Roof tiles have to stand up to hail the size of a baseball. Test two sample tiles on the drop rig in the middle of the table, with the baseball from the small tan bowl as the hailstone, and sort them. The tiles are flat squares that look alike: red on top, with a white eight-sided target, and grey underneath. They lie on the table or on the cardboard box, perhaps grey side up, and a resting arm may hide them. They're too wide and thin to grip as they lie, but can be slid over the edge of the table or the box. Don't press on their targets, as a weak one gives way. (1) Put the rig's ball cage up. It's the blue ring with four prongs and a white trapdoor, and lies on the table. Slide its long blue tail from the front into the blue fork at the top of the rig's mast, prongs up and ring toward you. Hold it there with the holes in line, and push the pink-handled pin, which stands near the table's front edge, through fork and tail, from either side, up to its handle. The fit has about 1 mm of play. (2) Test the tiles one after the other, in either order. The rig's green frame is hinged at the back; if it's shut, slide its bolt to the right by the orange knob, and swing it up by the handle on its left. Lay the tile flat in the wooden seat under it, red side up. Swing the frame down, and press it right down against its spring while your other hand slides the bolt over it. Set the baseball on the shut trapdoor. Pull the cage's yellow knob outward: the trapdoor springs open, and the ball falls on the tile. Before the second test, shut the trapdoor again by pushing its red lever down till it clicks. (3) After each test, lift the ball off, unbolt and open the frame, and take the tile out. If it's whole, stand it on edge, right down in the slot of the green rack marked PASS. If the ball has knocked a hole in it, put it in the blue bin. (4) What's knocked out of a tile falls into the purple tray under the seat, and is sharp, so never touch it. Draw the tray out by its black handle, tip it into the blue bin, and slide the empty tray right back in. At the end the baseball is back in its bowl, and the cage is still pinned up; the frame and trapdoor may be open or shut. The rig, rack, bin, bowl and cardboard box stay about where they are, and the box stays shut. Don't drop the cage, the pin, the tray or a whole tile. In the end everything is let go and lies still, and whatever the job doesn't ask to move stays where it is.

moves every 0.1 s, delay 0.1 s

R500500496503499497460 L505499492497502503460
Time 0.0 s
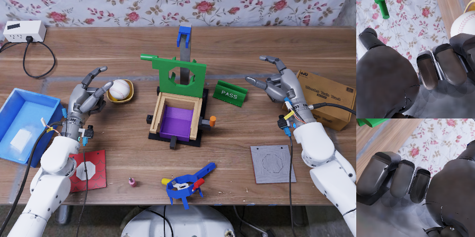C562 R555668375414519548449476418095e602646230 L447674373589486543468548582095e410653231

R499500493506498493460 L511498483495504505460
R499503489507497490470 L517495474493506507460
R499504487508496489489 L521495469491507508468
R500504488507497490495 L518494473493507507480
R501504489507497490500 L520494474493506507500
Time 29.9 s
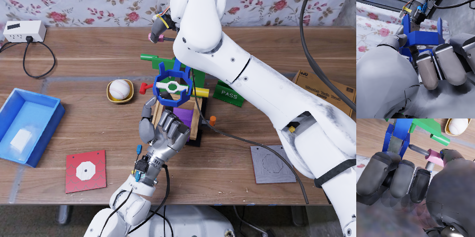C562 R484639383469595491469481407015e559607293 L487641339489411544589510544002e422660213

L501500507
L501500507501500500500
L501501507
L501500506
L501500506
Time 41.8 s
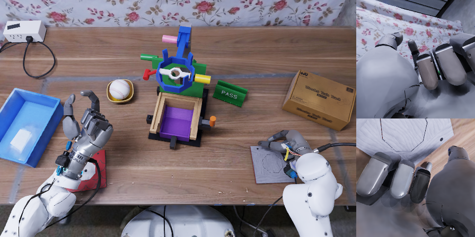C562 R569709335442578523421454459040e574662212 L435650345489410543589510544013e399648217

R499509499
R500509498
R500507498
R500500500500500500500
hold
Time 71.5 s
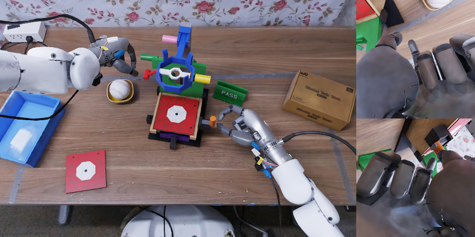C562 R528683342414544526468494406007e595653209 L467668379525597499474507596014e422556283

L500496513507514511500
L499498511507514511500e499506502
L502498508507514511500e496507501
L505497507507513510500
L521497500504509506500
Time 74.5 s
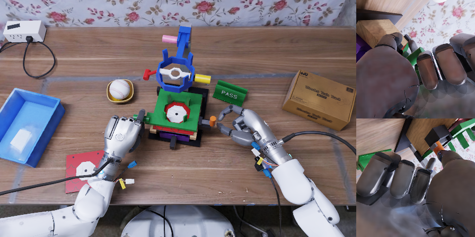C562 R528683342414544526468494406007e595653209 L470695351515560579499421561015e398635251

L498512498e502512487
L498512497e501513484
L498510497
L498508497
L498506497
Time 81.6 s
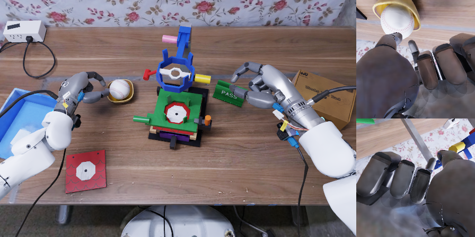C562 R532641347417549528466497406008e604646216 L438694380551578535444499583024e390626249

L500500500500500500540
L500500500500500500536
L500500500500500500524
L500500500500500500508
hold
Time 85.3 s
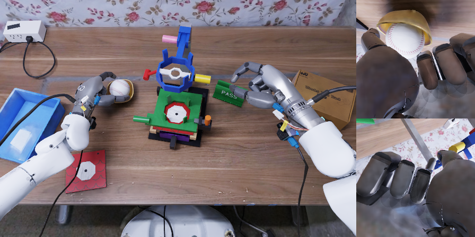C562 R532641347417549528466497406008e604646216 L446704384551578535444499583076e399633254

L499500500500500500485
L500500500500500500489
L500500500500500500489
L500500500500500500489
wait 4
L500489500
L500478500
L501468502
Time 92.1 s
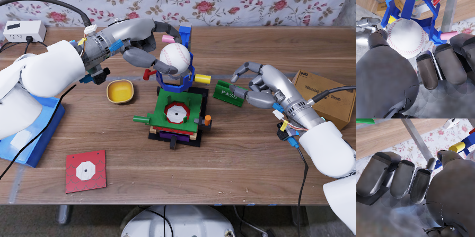C562 R532641347417549528466497406008e604646216 L496625353564576493511500599064e386607257

L501509499
L500508500
L500508500
L500506500
L501503500
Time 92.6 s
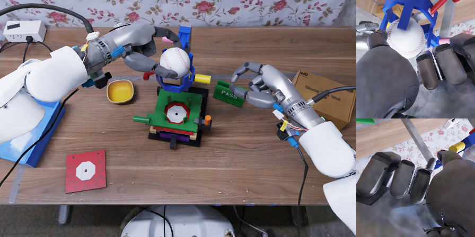C562 R532641347417549528466497406008e604646216 L496629353564576493511500599064e386609257

hold
hold
hold
hold
R491495502500500500532 L500500500500500500523
R483490503500500500532 L500500500500500500523
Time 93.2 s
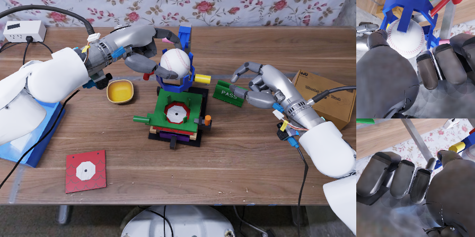C562 R531641347418549528466496406015e604647217 L496629353564576493511500599066e386609257

R473489504501499500517 L495494501500500500515
R468492505 L491488502
R472498504 L482479505
R477501503 L477473507
R487503502 L482479507
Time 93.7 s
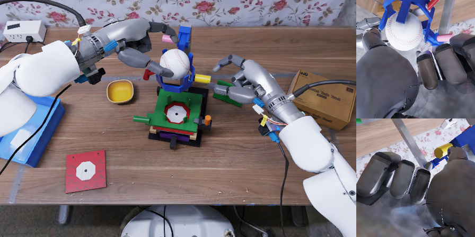C562 R520639349418549528466497406038e601648224 L492624354564576492511501599082e384607256

R488505502 L481490507500499493500
R486506504 L477500505497499486500
R489504503 L468512509495497484500
R495501501 L468517509495496483500
L471518507496496484500
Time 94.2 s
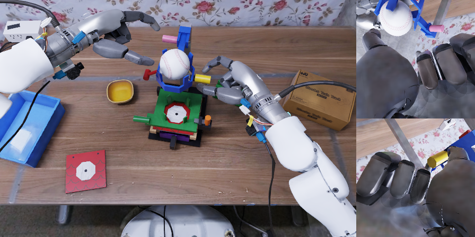C562 R514641350417549528466497406038e599650226 L482620357578562492510501600082e382607251

L475518505496497487500
L480514504497498489500
L487509503498499494500
L490508502498499495500
L491505501499499494500
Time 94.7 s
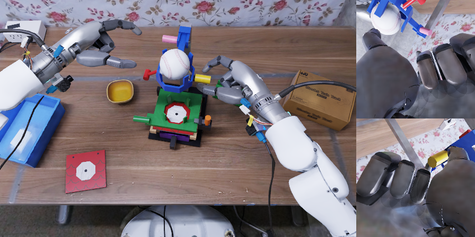C562 R515641350417549528466497406038e599650227 L472625359588546492507504600082e382613247

L491507501498499494500
L492507501498499495500
L493506501499499496500
L493506501499499496500
L492505501499499496500
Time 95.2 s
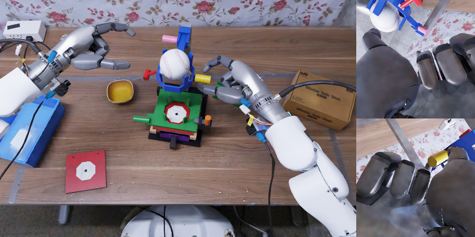C562 R515641350417549528466497406038e598650227 L469627359592538493506505600082e383615246

L494504501499500497500
L497503500
hold
hold
hold
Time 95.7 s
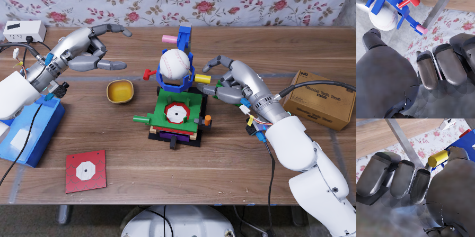C562 R515641350417549528466497406038e598650227 L467628360594535493506505600082e383617246

R500500500500500500461 L500501499499500500460
R500500500500500500461 L500501500499500500460
R500500500500500500487 L500500500500500500460
R500500500500500500487 L500500500500500500460
R500500500500500500487 L500500500500500500472
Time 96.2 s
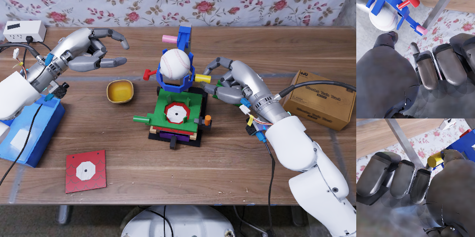C562 R515641350417549528466497406016e598650227 L467629360594534493506506600015e383617246

hold
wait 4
R502500500
R505500499
R507500498
R509500498
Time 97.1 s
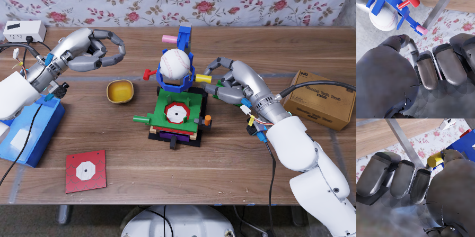C562 R515641350417549528466497406016e599650226 L467629360594534493506506600000e383617246

R506500499
R503500500
hold
hold
hold
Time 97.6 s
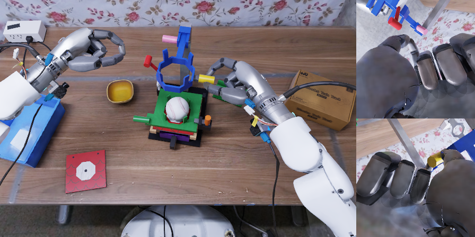C562 R517641350417549528466497406016e599649225 L467629360594534493506506600000e383617246

hold
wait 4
R500500500500501500527 L511495498
R500500500500501500527 L523490496
R504498499499500500520 L534490492
R507496497 L537492491
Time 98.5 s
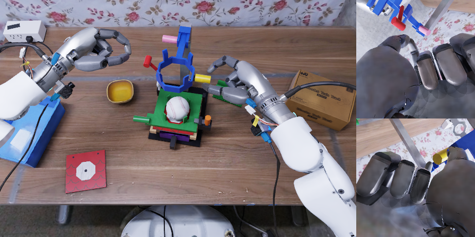C562 R518641350418549529466497406036e600649224 L472627359594534493505506600000e383617246

R511494498 L536496491
R518501495 L522506494
R525507492500500501500 L508515497
R523524492499500502500 L497518501
R517536493 L492518502
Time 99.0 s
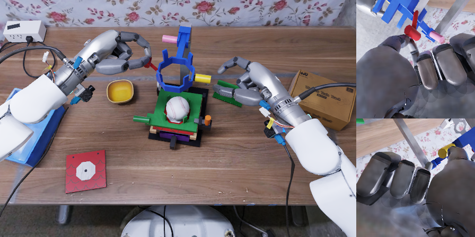C562 R525640348417548528467497406037e602648219 L483628357594534493506504600000e385619247

R512542493 L490522502
R511540494499500501500 L493525501
R511540494 L497526499
R510541494498501502500 L499527498
R509540493 L502524496
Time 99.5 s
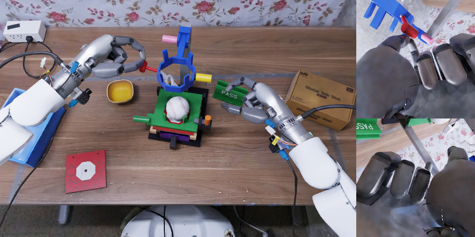C562 R531658345416546528467496406037e602648211 L479634359594534494505504600000e386621247

R509540493499500502500 L503519497
R509539493 L505517497
R509541493 L506515497
R508539493498500502500 L505512497
R509539493 L505510497
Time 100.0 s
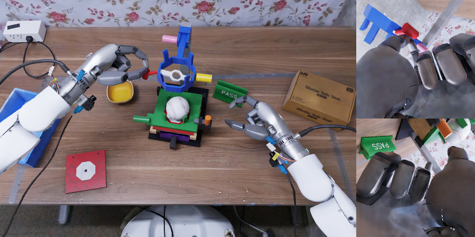C562 R536675342415544527467495406037e600649207 L480640358594534493505505600000e388624248

R505524496 L506511497
R501509499 L507512497
R498499500 L505511496
R498499500 L504510496
R498499501 L501505496
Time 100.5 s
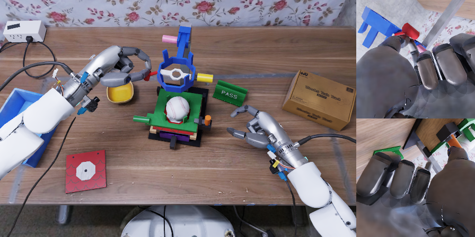C562 R538683340414544527467493406037e599650207 L481641358594534494505504600000e389625248

R498500501 L499501496
L492494498
L487489500
L489492501
L488498502
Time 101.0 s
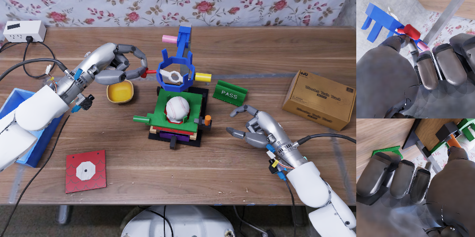C562 R538683341414544527467493406037e599650207 L479638358594534493506505600000e387623247

L487502502
L485502503
L487502503
L490501501
L491499501
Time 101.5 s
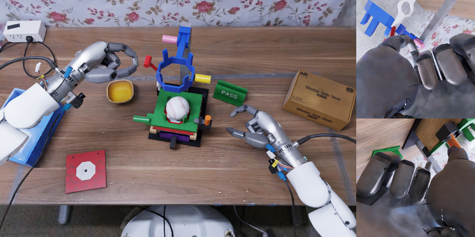C562 R538683341414544527467493406037e599650207 L473639359594534493506506600000e386622247

L491499502
L492499502
L492499502
L495498501
L497498501
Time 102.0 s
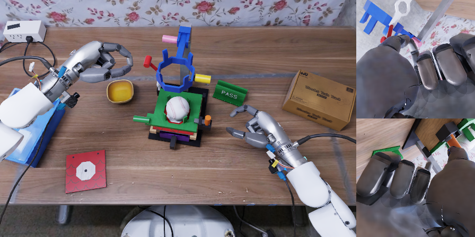C562 R538683341414544527467493406037e599650207 L470639359594534493506506600000e386622247

L499498500
L499498500
hold
hold
hold
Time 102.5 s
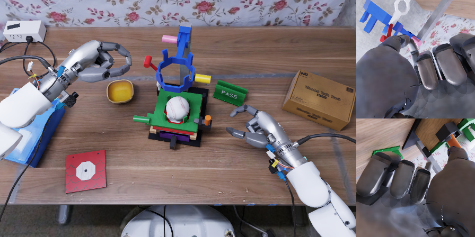C562 R538683341414544527467493406037e599650207 L469638360594534493506506600000e386621247

hold
L505489499
L510477498
L523464495
L532460493
L535480491
L532502492501500499500
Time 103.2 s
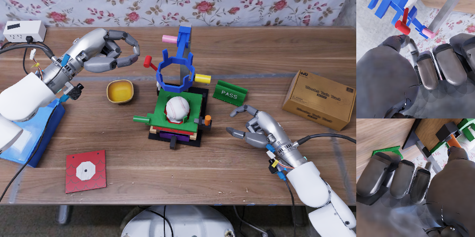C562 R538683341414544527467493406037e599650207 L477627358594534493505506600000e384618247

L513518496
L498522497
L489524502
L490530501
L496533500
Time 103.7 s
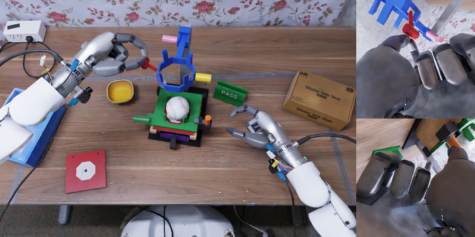C562 R538683341414544527467493406037e599650207 L480630358594533495505503600000e385620247

L501536498497501501500
L507531495497501501500
L511525494
L513517493
L513512494
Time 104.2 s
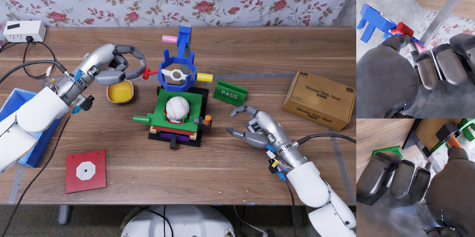C562 R538683341414544527467493406038e599650207 L478641359594534495503505600000e388624247

L514510493
L515511492
L512511492
L508508493
L506504494
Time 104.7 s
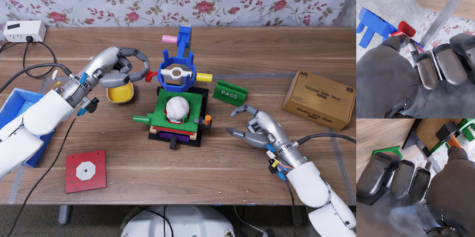C562 R538683341414544527467493406038e599650207 L480643359594534496503505600000e389625248

L503499494
L497492495
L491486497
L484489502
L484494504
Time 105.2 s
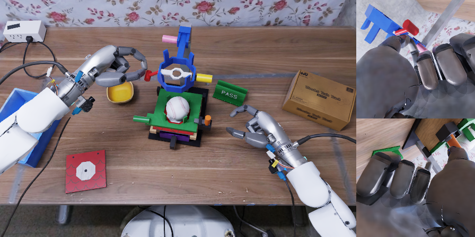C562 R538683341414544527467493406038e599650207 L478640358594533493505506600000e387623247

L486500503
L488501503
L490500502
L492500502
L492500502
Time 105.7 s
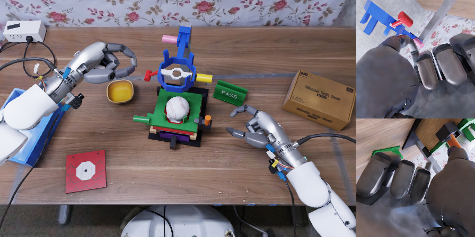C562 R538683341414544527467493406038e599650207 L472639359594534493505506600000e386622247

L492500502
L492500502
L495500501
hold
hold
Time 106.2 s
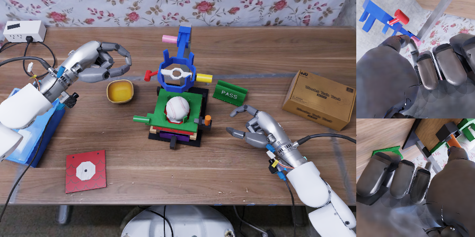C562 R538683341414544527467493406038e599650207 L469639360594534493505506600000e386622247

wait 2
L505512498500501503540
L509525497500502505540
L515533495499503507540
L517535495499503507540
L518534495499503507540
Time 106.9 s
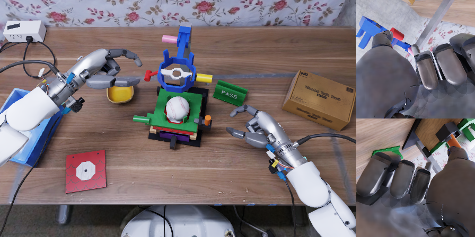C562 R538683341414544527467493406038e599650207 L473648358591541491507506600053e388623248

L513524497499502505525
L515522497499502505510
L519525496500503506500
L523529494499503507500
L516523496499502505500
